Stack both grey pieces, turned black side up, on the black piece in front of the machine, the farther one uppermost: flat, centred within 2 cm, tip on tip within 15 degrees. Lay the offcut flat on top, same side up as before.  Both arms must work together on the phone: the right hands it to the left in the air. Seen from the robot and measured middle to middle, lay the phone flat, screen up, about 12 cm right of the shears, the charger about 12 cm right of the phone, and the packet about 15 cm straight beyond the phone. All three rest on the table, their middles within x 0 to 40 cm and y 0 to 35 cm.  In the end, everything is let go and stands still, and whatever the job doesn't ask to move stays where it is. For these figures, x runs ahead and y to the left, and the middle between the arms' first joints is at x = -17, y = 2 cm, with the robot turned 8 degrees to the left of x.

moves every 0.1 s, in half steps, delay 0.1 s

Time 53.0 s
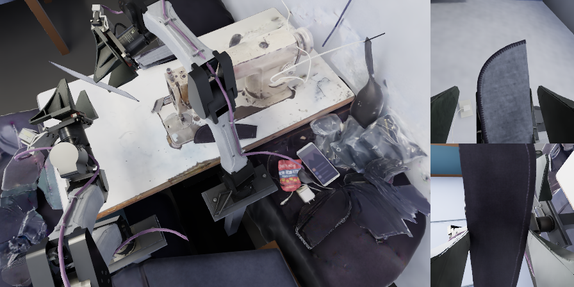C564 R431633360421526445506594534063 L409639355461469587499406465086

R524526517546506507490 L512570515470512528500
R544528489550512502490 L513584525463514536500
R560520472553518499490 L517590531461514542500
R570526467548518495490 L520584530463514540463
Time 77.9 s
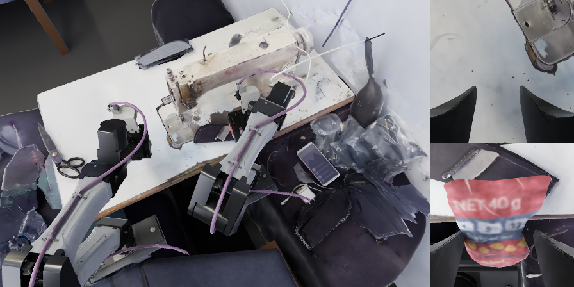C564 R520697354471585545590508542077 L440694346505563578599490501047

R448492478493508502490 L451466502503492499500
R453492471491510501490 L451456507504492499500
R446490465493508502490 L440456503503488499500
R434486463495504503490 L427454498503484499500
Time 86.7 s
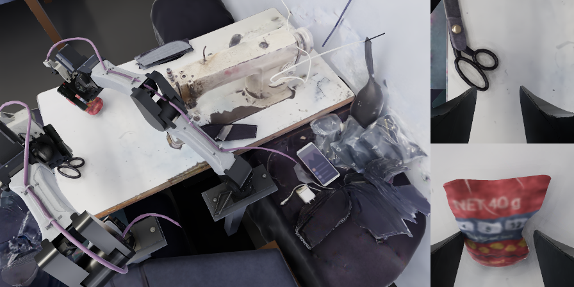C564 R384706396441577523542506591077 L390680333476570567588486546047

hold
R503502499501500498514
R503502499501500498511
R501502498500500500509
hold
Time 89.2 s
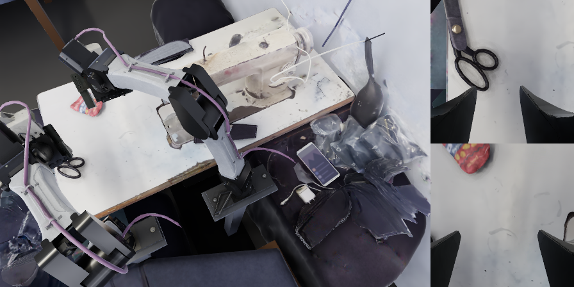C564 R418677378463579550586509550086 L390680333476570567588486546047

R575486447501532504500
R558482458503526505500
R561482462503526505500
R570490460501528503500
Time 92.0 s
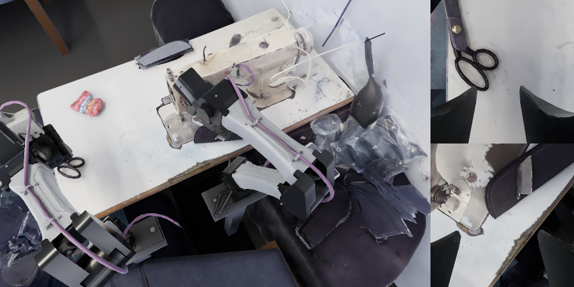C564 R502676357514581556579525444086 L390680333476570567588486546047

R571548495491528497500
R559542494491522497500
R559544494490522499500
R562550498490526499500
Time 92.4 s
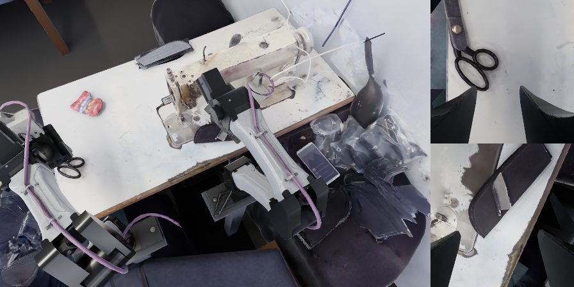C564 R513680358524582552566526429086 L390680333476570567588486546047

R551546494490520499500
R551548492490518499500
R557552494491524501500
R548548489489518501500
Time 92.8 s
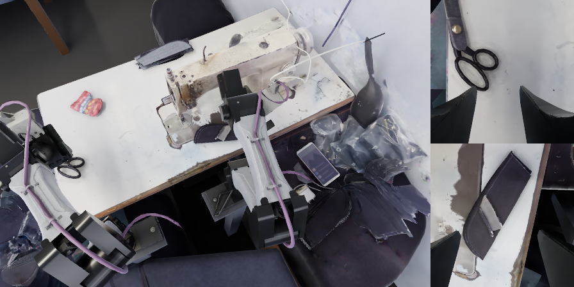C564 R523685359533583546549526417086 L390680333476570567588486546047

R549552487489518502500
R554554489490522505500
R544550487490518505500
R544552483489518507500
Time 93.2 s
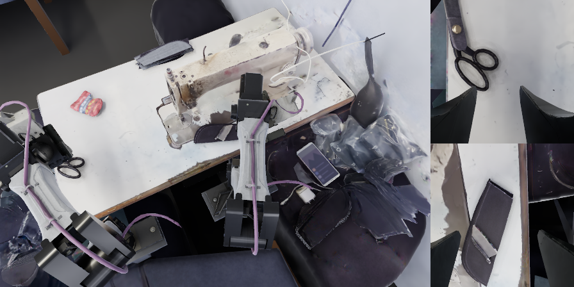C564 R534691358539583539532527409086 L390680333476570567588486546047

R551556486491522508500
R544552483489518507500
R543556479489518509500
R551554479492522510500
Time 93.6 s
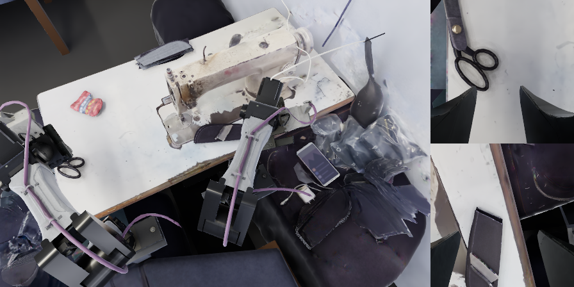C564 R543696358544584532515528405086 L390680333476570567588486546047

R543550479492520510500
R542552474492518512500
R547554474493522515500
R542548476496520513500
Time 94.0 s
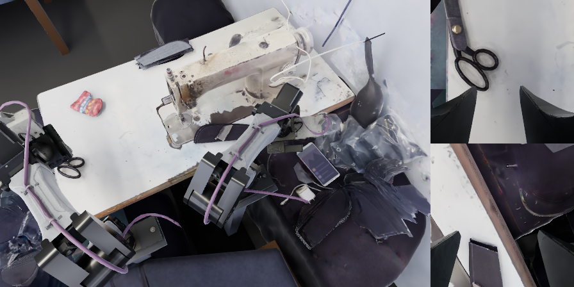C564 R555701355546586523496528404086 L390680333476570567588486546047

R541550474495520515500
R545550473499522516500
R539546473497520516500
R540544475499520515500
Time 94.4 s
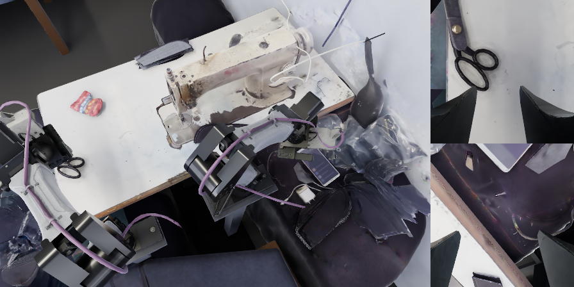C564 R565707351544588515477527407086 L390680333476570567588486546047

R550540477504522514500
R547534480504520514500
R551528481506522513500
R566522486509526510500
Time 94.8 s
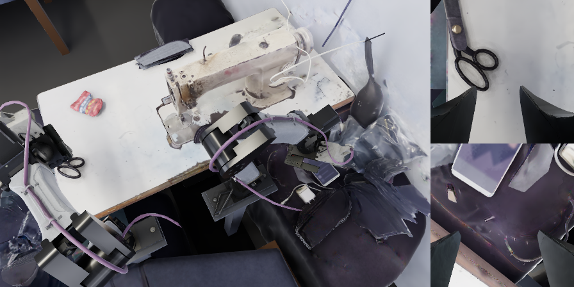C564 R573713347540591508460525412086 L390680333476570567588486546047

R559518488508524507500
R558522486509528510500
R563524483511532510500
R555520487512528508500
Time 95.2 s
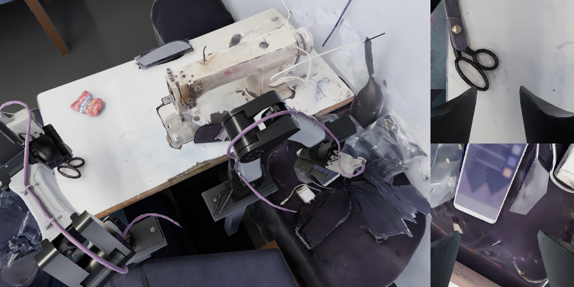C564 R584717342537593504445526421086 L390680333476570567588486546047

R551522488512528508500
R549524487512528508500
R549526485510528508500
R532518494509518505500
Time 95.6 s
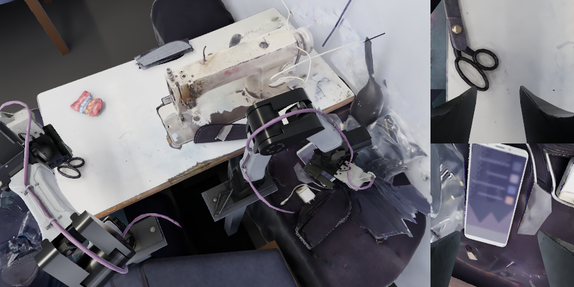C564 R592721339533594502431525432086 L390680333476570567588486546047

R522518497508514503500
R518522498508512503500
R514528496505512504500
R511526498505512504500
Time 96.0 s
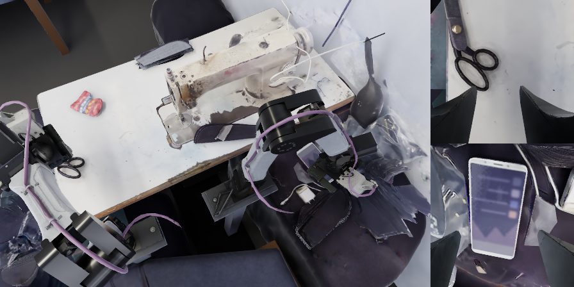C564 R594724337532595501426526438086 L390680333476570567588486546047

R511520499506510502500
R509518497504508501500
R508520496503508503500
R508522496503508503500
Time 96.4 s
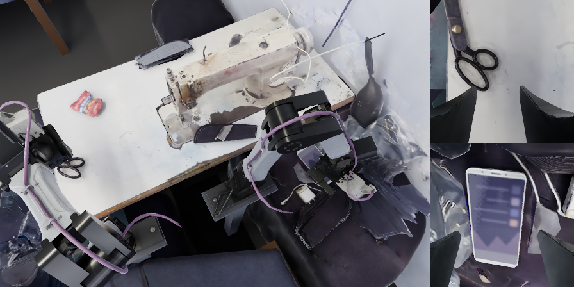C564 R596727336532595501423527442086 L390680333476570567588486546047

R507520498503506503500
R506512500
R504508501
R506504502
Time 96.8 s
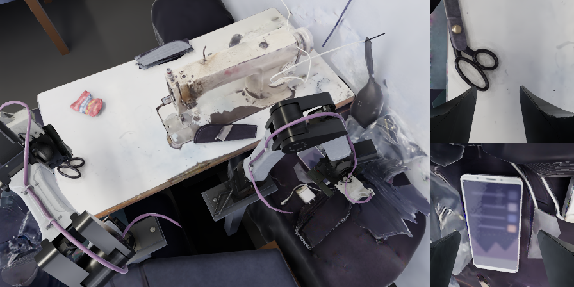C564 R596729336531595500421526444086 L390680333476570567588486546047

R505506504
R505504504
R501504503
hold
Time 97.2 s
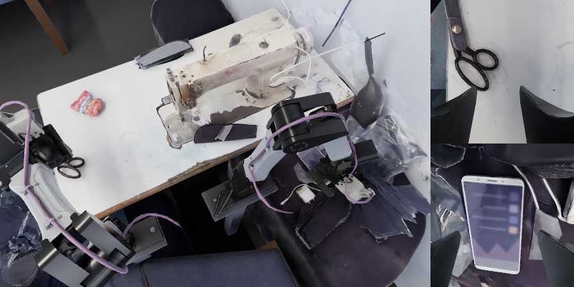C564 R597729336531595501421526444086 L390680333476570567588486546047

hold
hold
hold
hold
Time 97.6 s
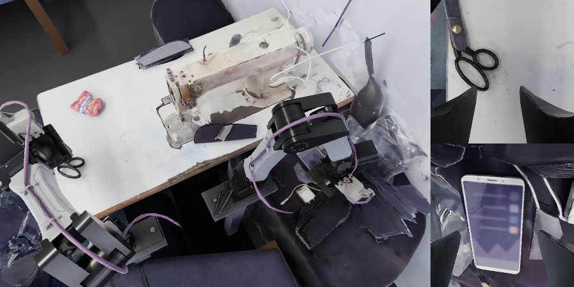C564 R597729336531595501421526445086 L390680333476570567588486546047

R507518504501498503500
R513534506501496504500
R508534507500494506500
R500528506500496506500
R500522506499494504500
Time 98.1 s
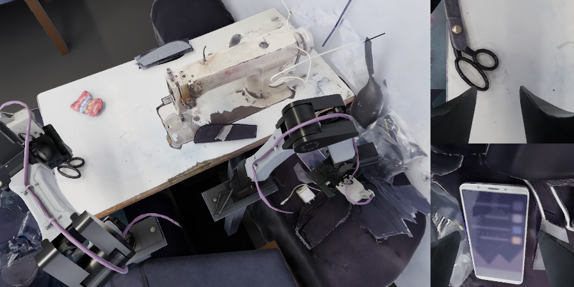C564 R599734337528596502421524444086 L390680333476570567588486546047

R498520506496494505500
R496518505494494506500
R496514507491494508500
R494514504490494509500
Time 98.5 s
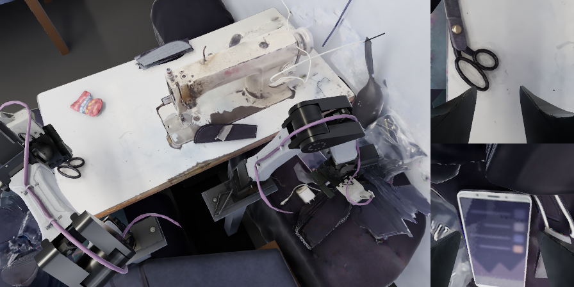C564 R600737337526596502420523444086 L390680333476570567588486546047

R492514506488494511500
R492514506485494512500
R492514506486494510500
R494512504487494508500
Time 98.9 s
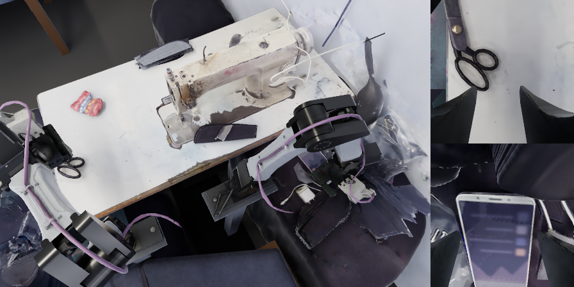C564 R600739338521598499420517442086 L390680333476570567588486546047

R493512502489496507500
R493510502490496505500
R491508501492496504500
R487506500492496504500
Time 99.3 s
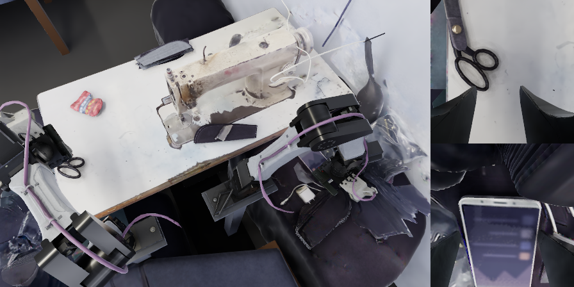C564 R601740339520598498420515441086 L390680333476570567588486546047

R487506500492496504500
R487506500492496504500
R487506500492496504500
R487506500495498503500
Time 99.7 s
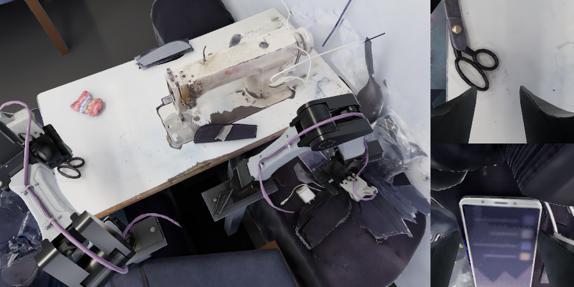C564 R601740339520598496421514441086 L390680333476570567588486546047

R488506498
R488506498
R488506498
R488506498499500504475
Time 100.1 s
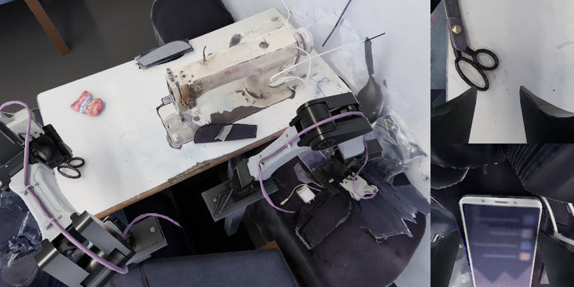C564 R601740339520598496421513440086 L390680333476570567588486546047

R488506498499500504475
R492504499499500502485
R492504499499500502485
R492504499499500502485
R492504499
R492504499
R492504499
R492504499
R492504499
R492504499
R492504499
R492504499
R491478501 L523496520501512503500
R491452503 L545494541501526504500
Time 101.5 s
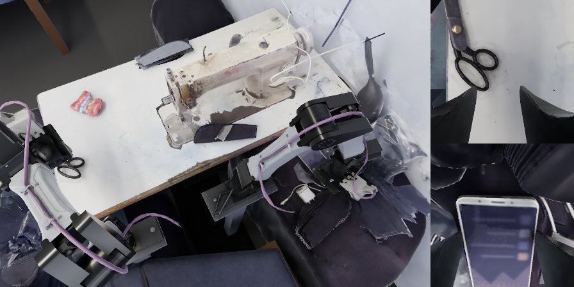C564 R600740339518598495421512440078 L390680333477570567588486545047

R490424511500492500490 L558492547500532506500
R505398523505486491490 L555490544500530506500
R518384529508482484490 L545486541500528506500
R511386531510472484490 L549484542499530508500
